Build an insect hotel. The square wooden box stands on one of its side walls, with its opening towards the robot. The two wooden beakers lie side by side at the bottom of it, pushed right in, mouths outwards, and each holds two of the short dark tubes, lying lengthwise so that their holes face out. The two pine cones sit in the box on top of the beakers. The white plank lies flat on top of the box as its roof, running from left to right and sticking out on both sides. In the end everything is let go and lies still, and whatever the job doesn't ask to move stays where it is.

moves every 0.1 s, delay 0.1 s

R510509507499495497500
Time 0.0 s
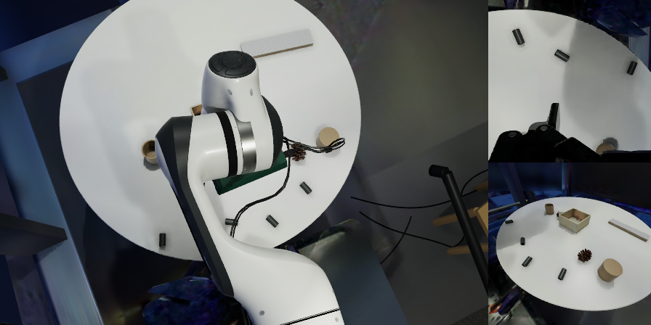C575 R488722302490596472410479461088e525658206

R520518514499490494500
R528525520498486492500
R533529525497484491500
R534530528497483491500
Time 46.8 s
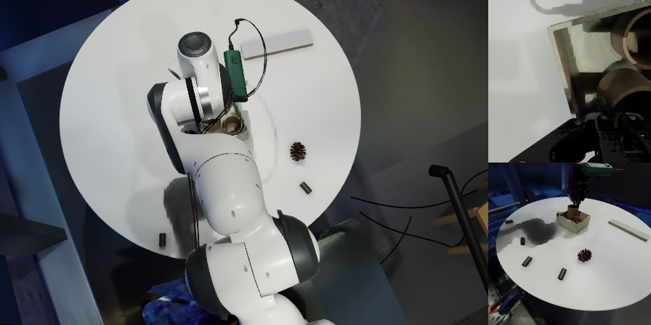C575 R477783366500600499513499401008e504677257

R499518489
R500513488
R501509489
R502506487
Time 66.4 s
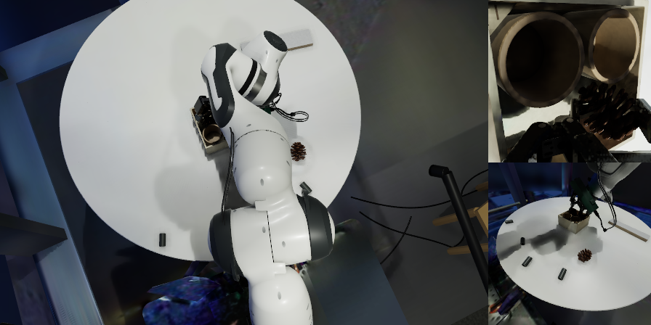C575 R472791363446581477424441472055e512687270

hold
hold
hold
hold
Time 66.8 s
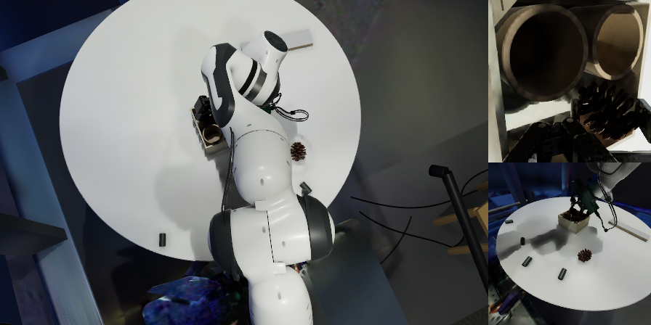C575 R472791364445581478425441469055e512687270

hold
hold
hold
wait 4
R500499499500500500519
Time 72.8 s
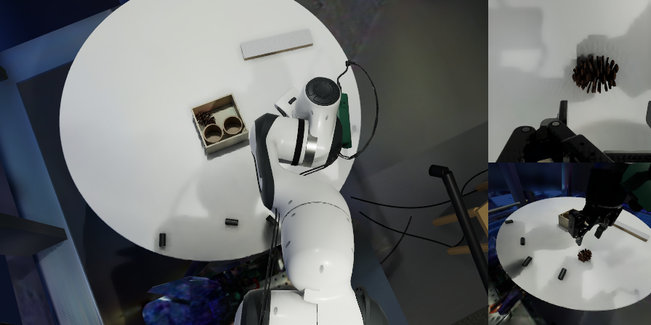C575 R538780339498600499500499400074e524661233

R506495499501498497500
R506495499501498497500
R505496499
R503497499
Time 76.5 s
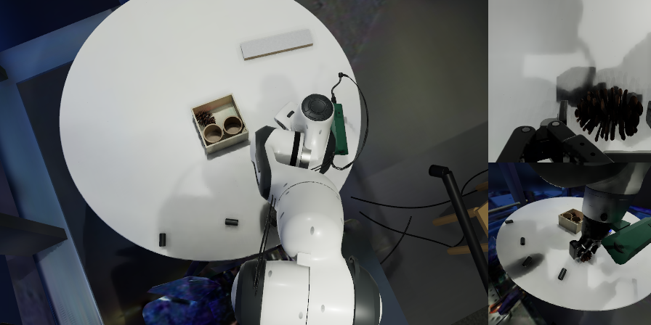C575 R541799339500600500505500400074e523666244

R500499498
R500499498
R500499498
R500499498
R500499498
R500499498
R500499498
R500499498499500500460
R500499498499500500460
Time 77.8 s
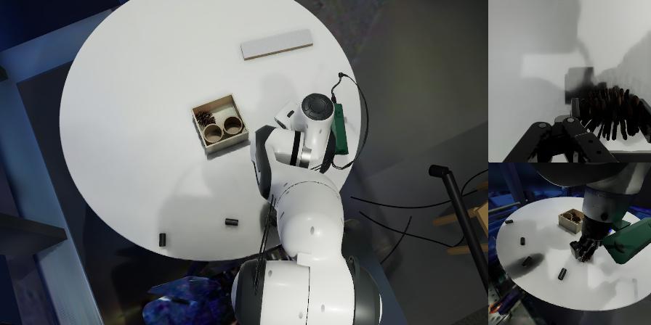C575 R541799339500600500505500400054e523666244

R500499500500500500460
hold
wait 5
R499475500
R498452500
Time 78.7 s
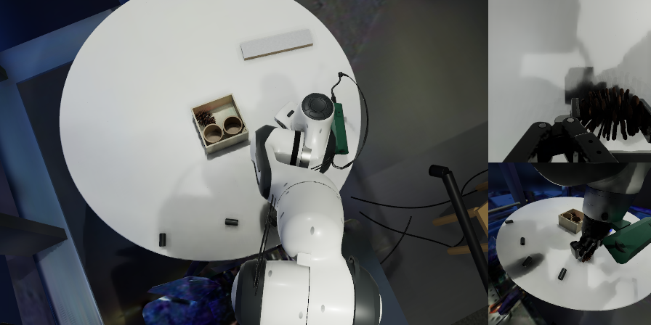C575 R541798339500600500505500400054e523665243

R488445506504509498490
R479446511507516495490
R470463513509522493490
R463480513509524492490
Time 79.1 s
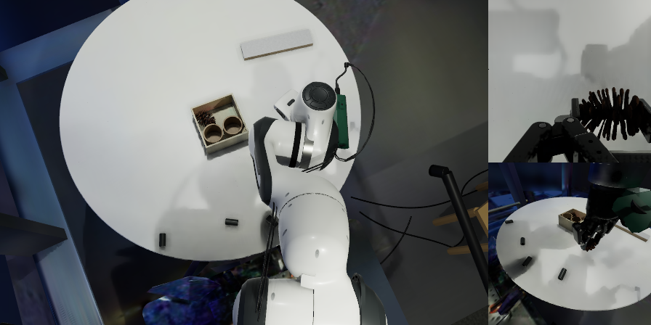C575 R538784342500600503496503400054e524663236

R461493514509525491490
R462498517509525491490
R463499518510525491490
R465497521511525491490
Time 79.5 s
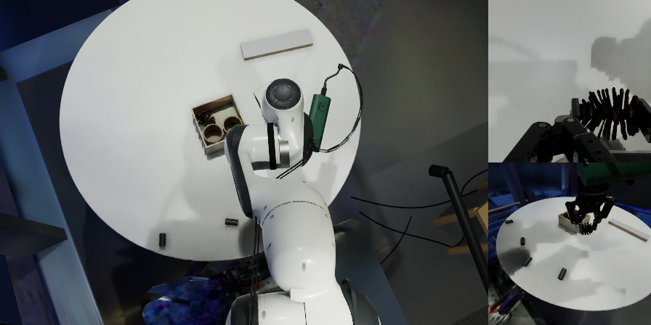C575 R526779346508599510471512405054e521662233

R465496524512525491490
R465496526512526492490
R464497528512526492490
R464498529511526491490
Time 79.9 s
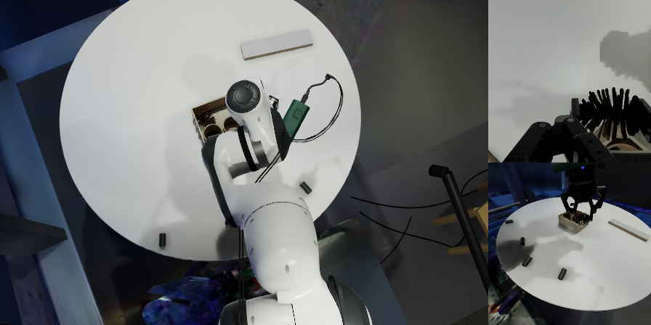C575 R515775350518597516448524418054e518662234

R464499529510525491490
R463499530510525491490
R474502525507518492490
R476502525507516492490
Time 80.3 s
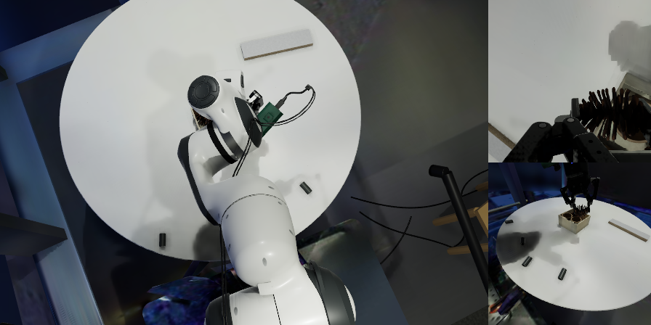C575 R504773355528594518431533436054e513664237

R479502524507515492490
R480501523508515492490
R484502519506511493490
R485503518506509494490
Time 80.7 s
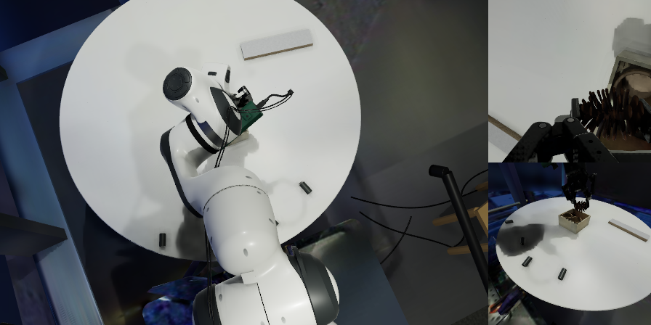C575 R498772359535592518423539449054e508667242

R488503517505508494490
R490503516505508494490
R490503515505507494490
R489503515505507494490
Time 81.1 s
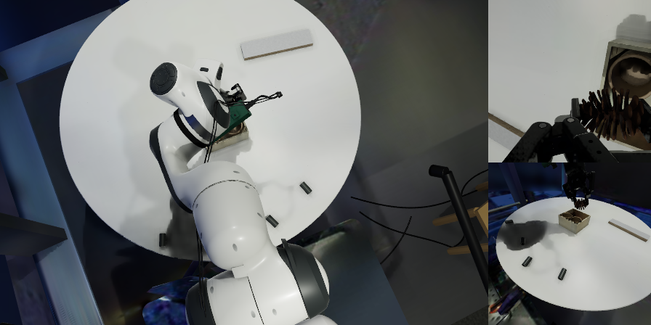C575 R494771361538591517420541457054e505668244

R490503515505506494490
R490503515505506494490
R492504514505505494490
R494504513504503494490
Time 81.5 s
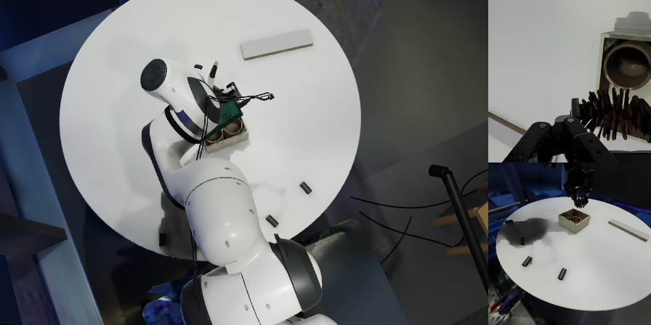C575 R491770363540590516418543463054e503670246

R497505511504502495490
R499505510503501495490
R500505510503500495490
R500505509503500495490
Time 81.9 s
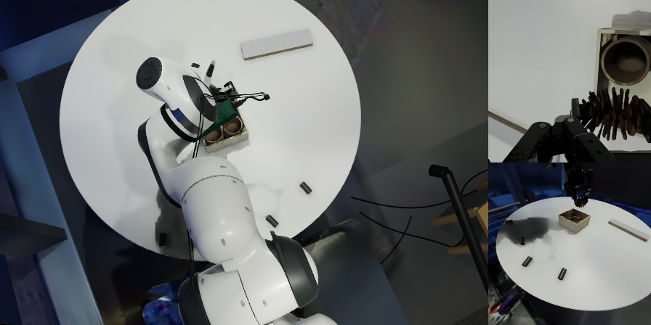C575 R491770363542589516417545466054e502671247

R499505508503500496490
R498504506
R499502504
R500500503
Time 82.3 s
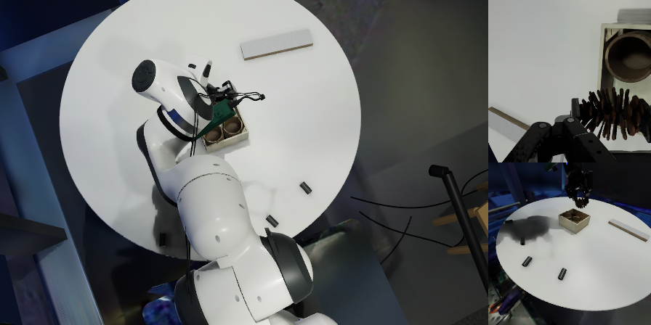C575 R490772365545587518419548467054e500672248

R501499501
hold
hold
hold
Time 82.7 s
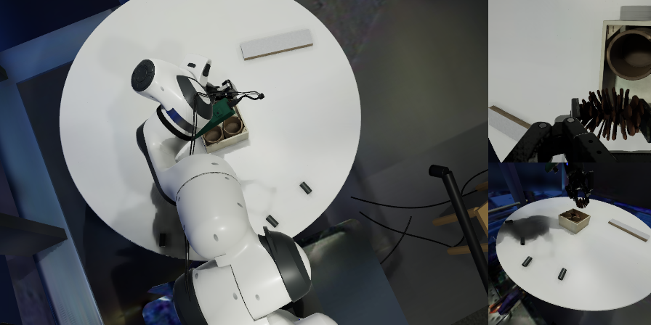C575 R491772366546587518419549467054e500673249

hold
R500499498
R500500498
R500500497
R500500497
R499507502
R498515507499501501490
R497522511
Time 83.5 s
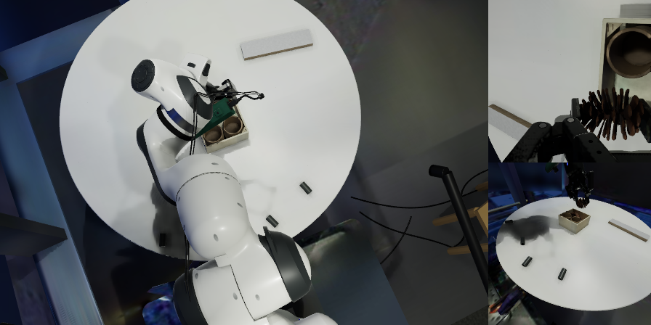C575 R490772366545587519419549467054e500673249

R496528515
R496530514
R496529513
R495527511
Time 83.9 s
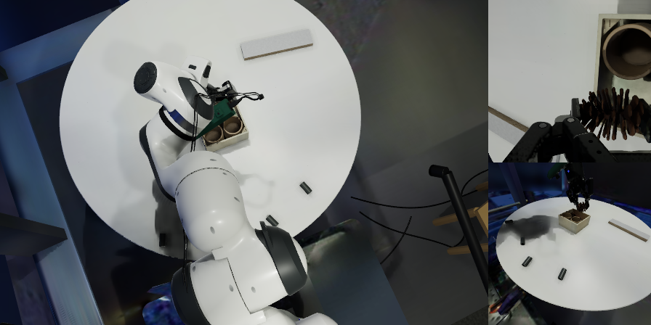C575 R490778368546587519420549466054e498675252

R496524509
R496521507
R497519507
R497517506
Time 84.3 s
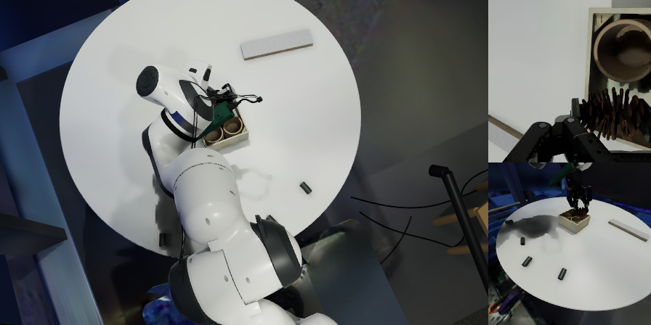C575 R490784369546587518420549466054e497677254

R497513506
R498512505
R498512505
R498514505
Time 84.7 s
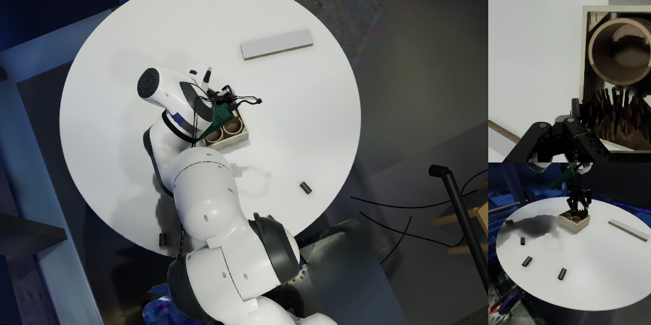C575 R490786369546587518420549466054e496678255

R498514505
R498513505
R498510505
R498507504
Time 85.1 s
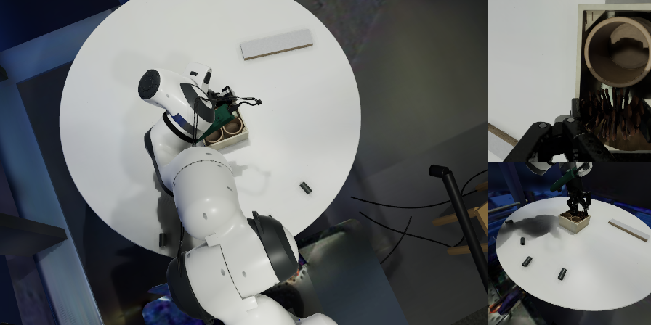C575 R490789369546587518420549466054e496679256

R498506504
R498505504
R498505504
R498505504
R498505504
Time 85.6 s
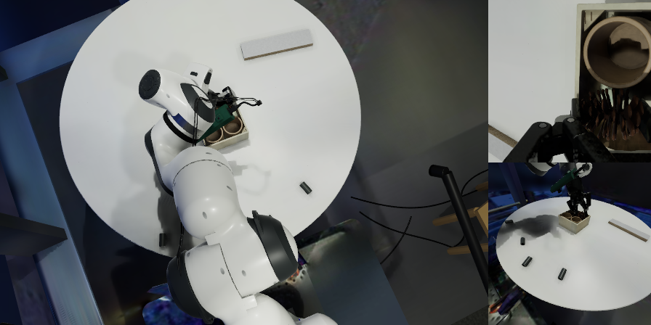C575 R490789369546587518419549467054e496680256

R497504503
R497502501
R498501500
hold
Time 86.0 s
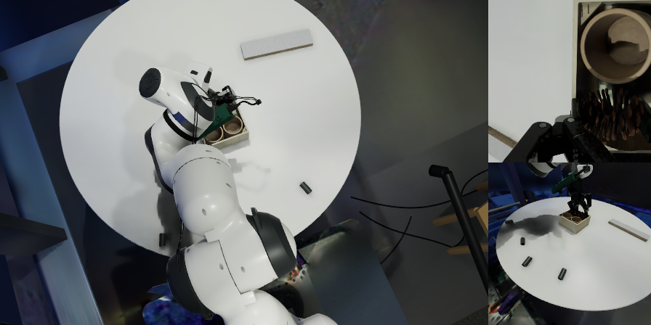C575 R489790371545587518419549468054e496681258

R500499498
R500498498
R500499497
R500498498
R501498498
R501498498
R501498498
R501498498500500499514
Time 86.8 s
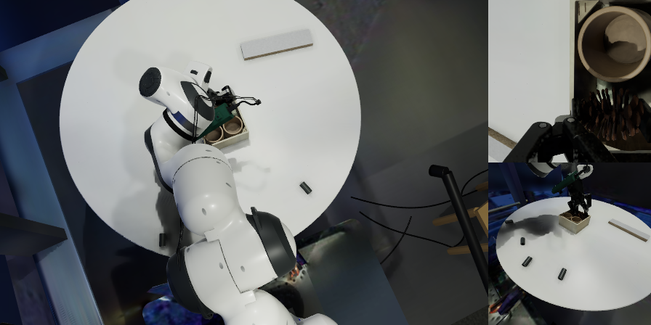C575 R489791371545588518418548468054e495681258

R501498498500500500509
R501498498500500500509
R501498498
R500499498
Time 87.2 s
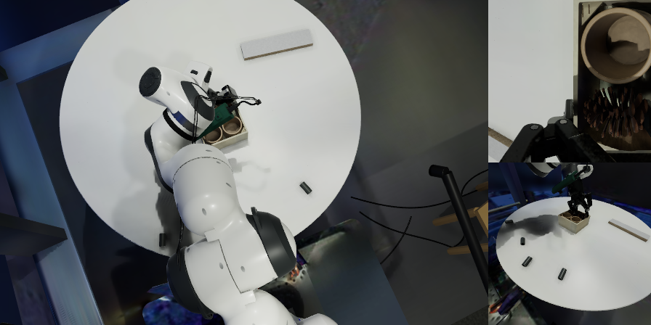C575 R489791371545588518418548468063e496681258

R500499498
R500499498
R500499498
R500499498
R501500498
R501500498
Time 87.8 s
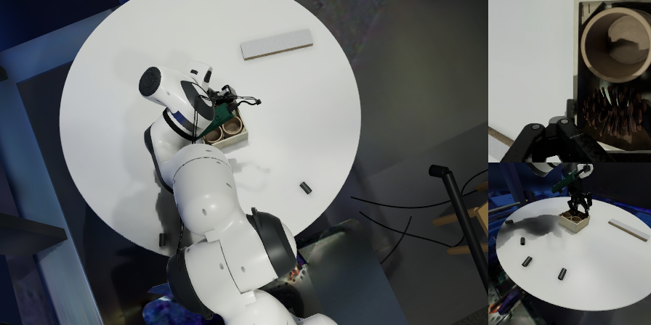C575 R489790371545588518418548468063e496681258

R501501498
hold
hold
R500477500
R499453500500499499500
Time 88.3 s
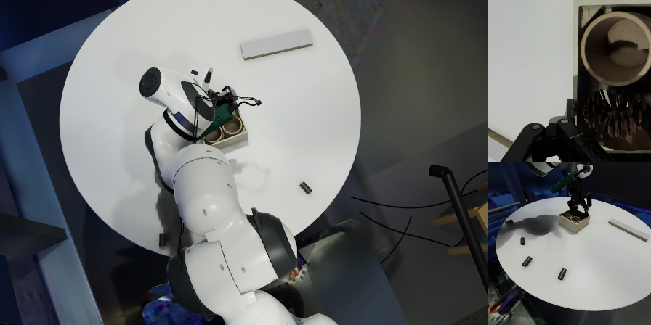C575 R489790370545588517418548468063e496680257

R497451500495493496500
R494457500492486494500
R491476501489481492500
R490493503487479491500
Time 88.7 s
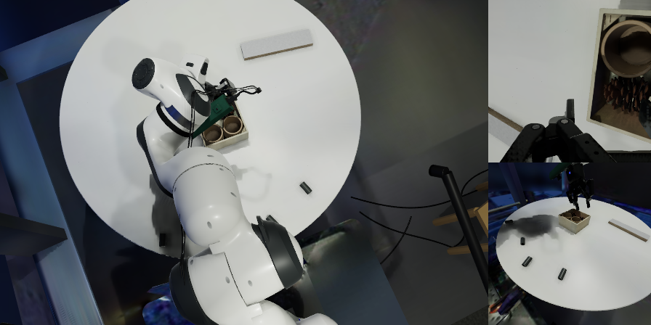C575 R489777368546587516423549459063e497677253

R491502505487478489500
R492504508487478488500
R493504511488477487500
R493504513488477487500
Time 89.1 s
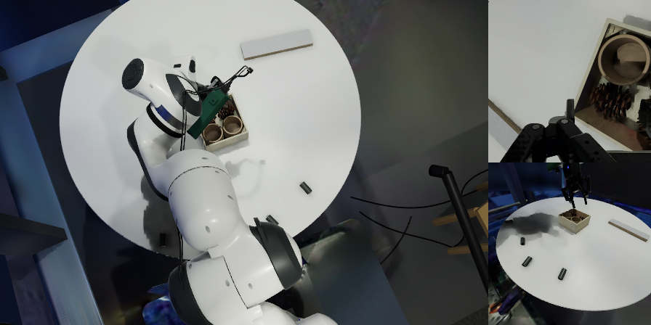C575 R486776365549586514437545437063e497676253

R493503514489477487500
R493503514489477487500
R493502514489477487500
R492502514488477487500
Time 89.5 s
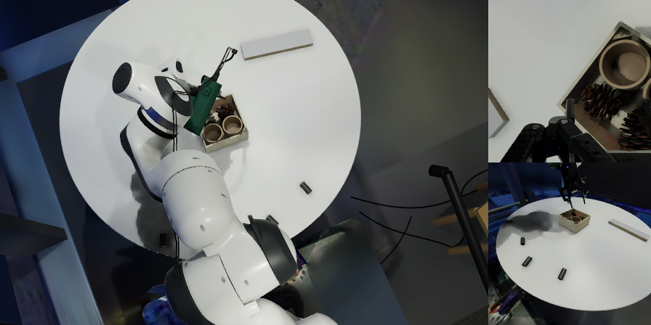C575 R484776365553583514458540419063e495678254

R492502514488477487500
R492502514488477487500
R492503514489477487500
R492503514489477487500
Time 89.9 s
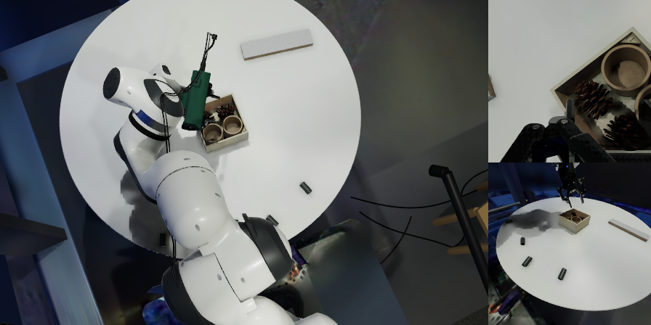C575 R482776364557581515479532408063e494679254

R492503513489477487500
R491503513488477487500
R491502513488477487500
R491502513488477487500
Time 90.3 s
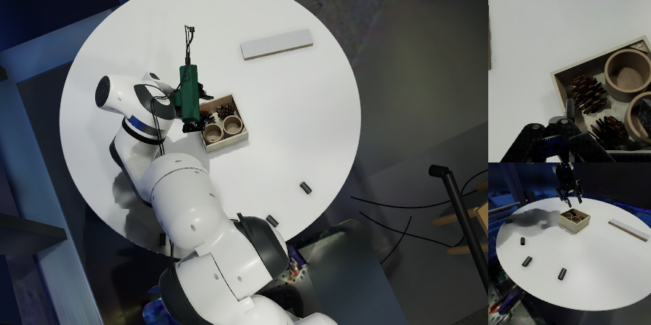C575 R479776363561577518507518402063e492680254

R491502513489477487500
R491503513489476487500
R494503512493483490500
R497504511496490493500
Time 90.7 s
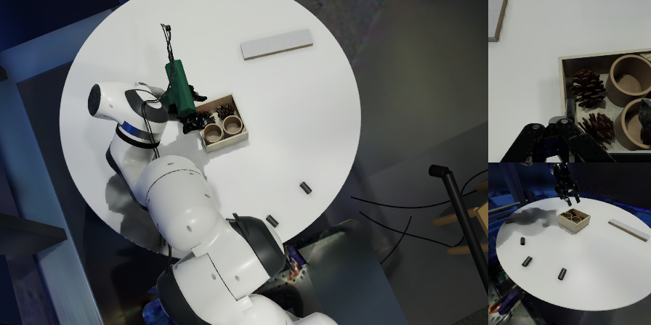C575 R476776364564574522530503405063e491680254

R500504511499495495500
R501503511501497496500
R501503512501497496500
R501503512502498496500
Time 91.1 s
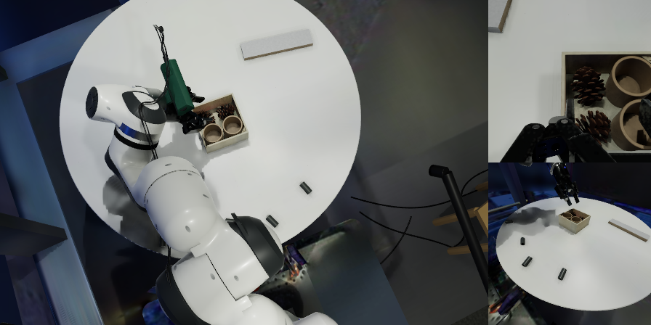C575 R476776364564573523535500406063e491680254

R500504510501498497500
R498504508
R497502507
R497500505
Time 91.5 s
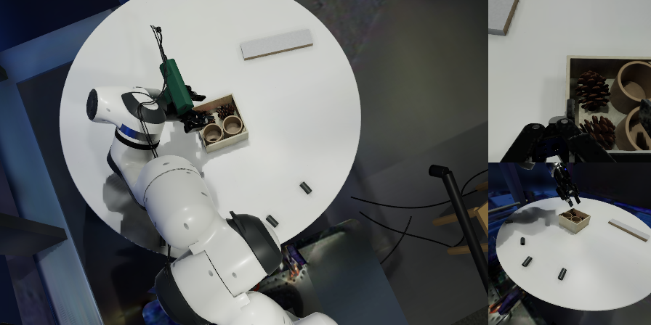C575 R477777366566571525537499407063e490682255

R499498503
R500498500
R501498499
R501499498
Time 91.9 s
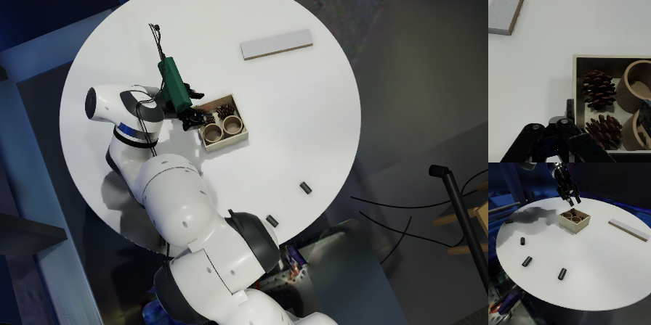C575 R476777367566571526537500407063e490683256

R501500498
R501500498
R501500498
R501500498
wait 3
R500503505500501500460
R500507512500501500460
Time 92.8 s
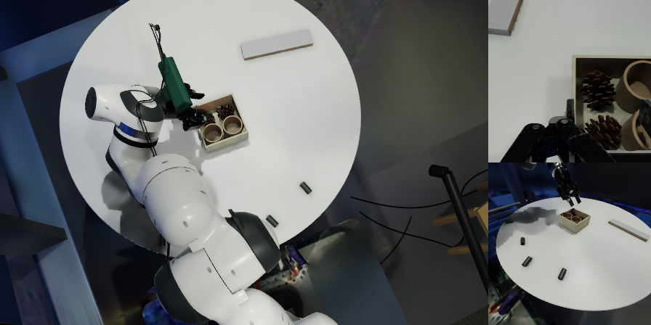C575 R476777367566571525536499407062e490683256

R499511518500501500460
R497514524500501500472
R497518525500500500487
R497520523
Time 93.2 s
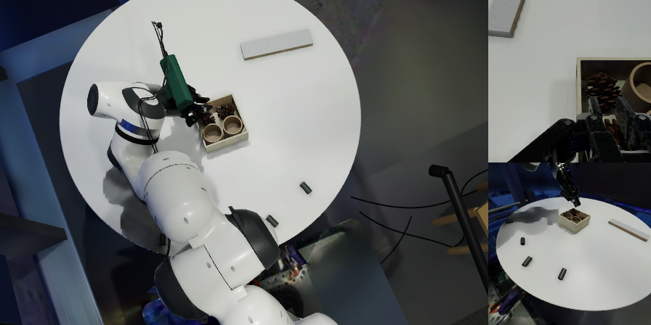C575 R477778369566571525536500407021e490684258

R498520518
R499519515
R500517512
R500515511
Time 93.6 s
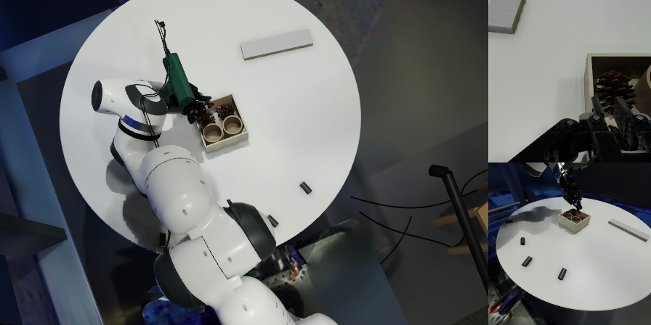C575 R477783373567570524535499406018e488689261

R500513510
R500512510
R500515510
R501518510
R501518510
R501518509
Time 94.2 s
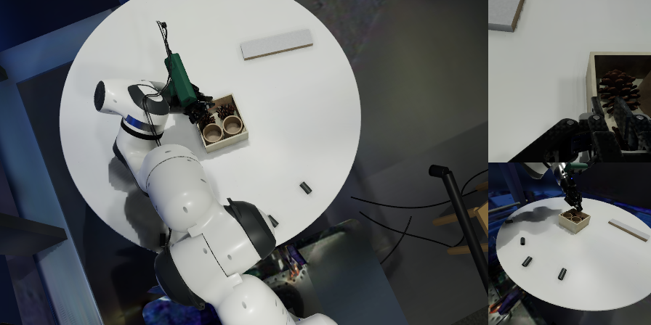C575 R478785373567570524535499406018e488690262

R501518509
R500518509
R500518508
R500518508
R500518508
R500518507
R500518507
R500518507
R500518507
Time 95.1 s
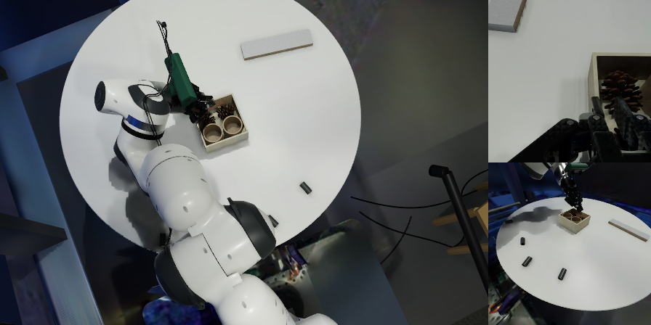C575 R478786374567570525536499407018e488690263

R500512505
R499502504
R497493503
R496490501
